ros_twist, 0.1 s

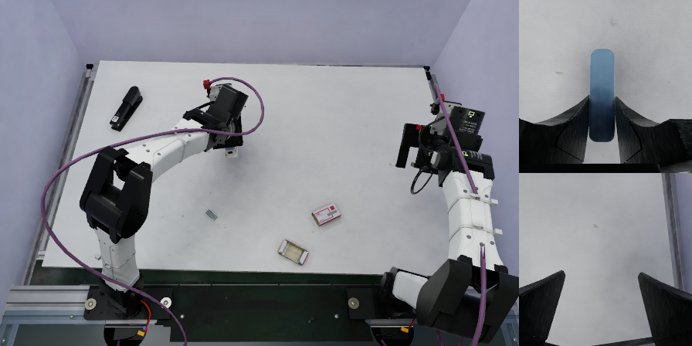R 301 -386 178, 67 -13 -73, -19 -98 0, 94. L 415 81 95, 63 -6 -77, 6 -99 12, 28. Camera -175 12 948, 49 -1 -87, 0 -100 1

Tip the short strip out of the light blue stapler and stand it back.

right_twist: {linear: {x: 0.000, y: 0.000, z: 0.000}, angular: {x: 0.00, y: 0.00, z: 0.00}}
right_gripper: {position: 0.094}
left_twist: {linear: {x: -0.112, y: -0.011, z: 0.005}, angular: {x: -0.10, y: 0.66, z: 0.19}}
left_gripper: {position: 0.000}
